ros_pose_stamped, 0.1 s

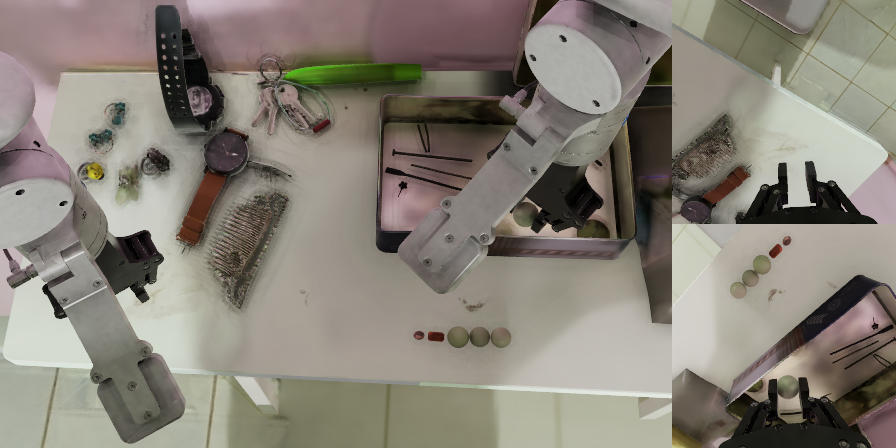R 401 -135 91, 0 0 -100, 67 74 0, 19. L 330 197 73, 0 0 -100, -54 84 0, 17. Camera 138 -6 708, 37 4 -93, 2 -100 -4
right_pose: {position: {x: 0.4010, y: -0.1352, z: 0.0908}, orientation: {x: 0.360, y: 0.933, z: 0.001, w: 0.002}}
right_gripper: {position: 0.0191}
left_pose: {position: {x: 0.3296, y: 0.1968, z: 0.0727}, orientation: {x: 0.279, y: -0.960, z: 0.001, w: 0.001}}
left_gripper: {position: 0.0170}

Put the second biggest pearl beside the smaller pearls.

right_pose: {position: {x: 0.3597, y: -0.1408, z: 0.0901}, orientation: {x: 0.463, y: 0.886, z: 0.000, w: 0.003}}
right_gripper: {position: 0.0000}
left_gripper: {position: 0.0169}
